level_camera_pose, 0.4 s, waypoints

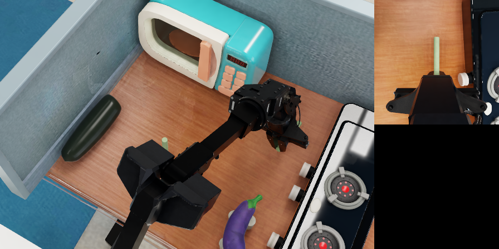R 161 809 416, 22 98 0, 81 -18 -55, 9. Camera 857, 0 87 49, 100 0 0
R540702354522598500581482445009

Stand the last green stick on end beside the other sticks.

R534698354499600490574494433003
